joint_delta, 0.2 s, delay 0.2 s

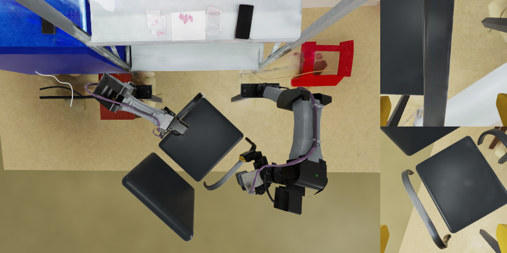R joints 166 106 128 -90 25 54, -352 -197 241, -23 50 -84, 95 30 -8, 93. L joints -124 100 54 -45 2 96, -158 130 -62, -3 2 -100, 64 77 0, 93. Camera -123 -5 866, -8 4 -100, -1 -100 -4

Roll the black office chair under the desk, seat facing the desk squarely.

R509512516484563529500 L492511511496477523500
